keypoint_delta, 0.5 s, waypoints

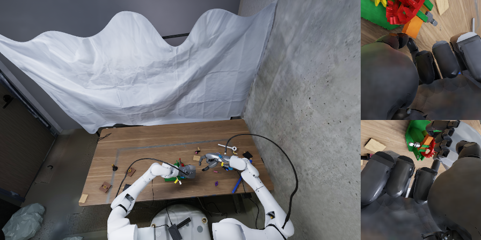R 117 1086 523, -50 78 -37, 28 -26 -92, 36, tips -71 -143 220, -71 -190 221, -31 -144 124, -10 -148 121, 4 -150 111. L 25 1222 538, -8 87 49, 97 -4 23, 0, tips -41 157 217, -42 162 217, -23 143 133, -4 147 129, 11 154 117. Camera 1311, -2 75 67, 100 3 0

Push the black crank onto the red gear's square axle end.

R484547579537522526531535531m500500500r500500500l500500500 L508480462502500498502500499m500500500l500500500
